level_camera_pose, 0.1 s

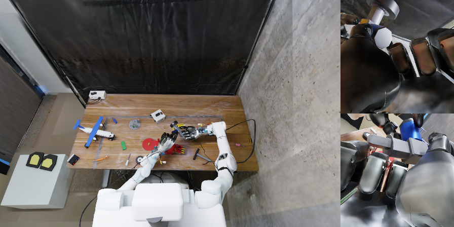R 84 1188 636, -93 -34 -12, 33 -94 10, 51, tips -32 -131 241, -30 -193 242, -7 -144 142, 13 -146 138, 32 -150 128. L 50 1179 610, 33 22 92, 35 -93 10, 30, tips -33 149 232, -35 190 233, -12 152 144, 5 158 133, 24 162 123. Camera 1373, 2 83 55, 100 -2 0
R521797409407466488533406510051t500500500i500500500m500500500r500500500l500500500 L512795402533522592535407510030t500500500i500500500m500500500r500500500l500500500

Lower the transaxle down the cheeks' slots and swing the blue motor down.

R521797409407466488533406510055 L505793403531526591534407515000
